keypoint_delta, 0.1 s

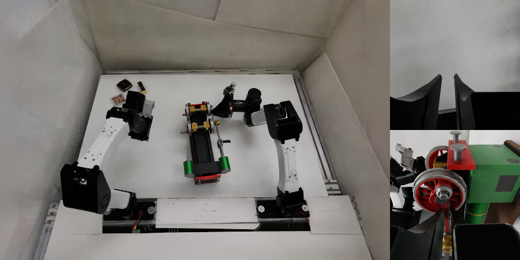R 80 836 593, -100 -1 3, -1 100 1, 9. L -214 812 444, 8 93 37, 98 0 -20, 18. Camera 953, 0 86 51, 100 0 0

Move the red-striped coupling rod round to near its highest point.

R501476499500501503499492504 L500500500505500499496500501
